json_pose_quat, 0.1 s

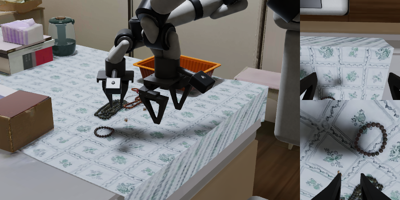R 476 145 85, 1 -1 -100, 81 59 1, 24. L 213 271 176, -2 -1 -100, -4 100 -1, 89. Camera -327 1080 616, 54 -74 -39, -81 -59 0
{"right": {"position": [0.476, 0.145, 0.085], "rotation": [0.007, 0.452, 0.892, 0.000], "gripper": 0.024}, "left": {"position": [0.213, 0.271, 0.176], "rotation": [0.012, 0.018, -1.000, 0.006], "gripper": 0.089}}

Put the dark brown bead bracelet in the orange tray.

{"right": {"position": [0.474, 0.155, 0.069], "rotation": [0.004, 0.446, 0.895, -0.005]}, "left": {"position": [0.213, 0.271, 0.175], "rotation": [0.012, 0.019, -1.000, 0.006]}}
